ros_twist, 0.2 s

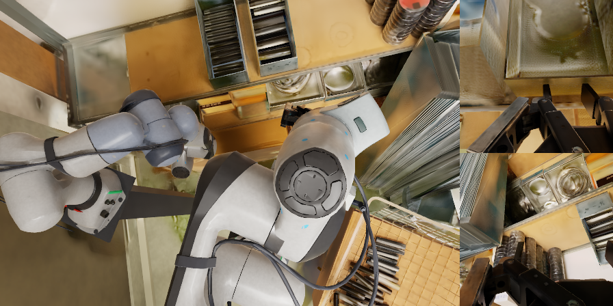R 352 -332 873, 47 1 -88, -3 100 -1, 87. L 328 231 51, 55 38 -74, 50 -86 -7, 40. Camera 162 -320 1505, 9 22 -97, 35 -92 -17

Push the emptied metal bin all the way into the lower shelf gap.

right_twist: {linear: {x: 0.000, y: 0.000, z: 0.000}, angular: {x: 0.00, y: 0.00, z: 0.00}}
right_gripper: {position: 0.088}
left_twist: {linear: {x: -0.087, y: -0.062, z: 0.057}, angular: {x: 0.03, y: 0.00, z: 0.01}}
left_gripper: {position: 0.040}
